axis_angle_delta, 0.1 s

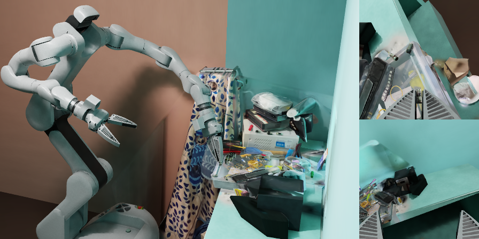R 344 -265 301, 92 1 -38, -10 -96 -28, 119. L 658 50 105, 41 -35 -84, -79 32 -52, 9. Camera 1074 -1599 916, -33 88 -34, 94 35 0

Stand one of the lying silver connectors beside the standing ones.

left position: 0.6 -0.1 0.9; rotation: 0.40 -0.36 -0.84 25.4; gripper: 0.6
